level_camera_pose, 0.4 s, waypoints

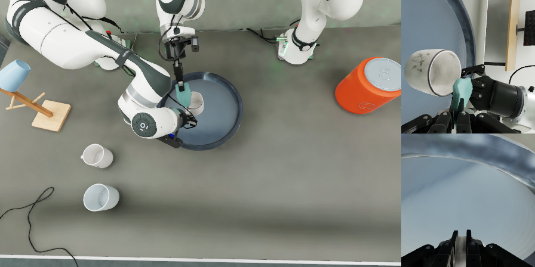R -91 784 362, 24 86 46, -89 0 45, 15. L -109 685 440, 12 53 -84, 7 -85 -53, 7. Camera 936, -5 94 34, 100 5 0
R477696341524586546411500545015 L473671360512553416507415447007

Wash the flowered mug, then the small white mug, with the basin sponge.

R477696341524586546411500545000 L473676360512554417507416446000
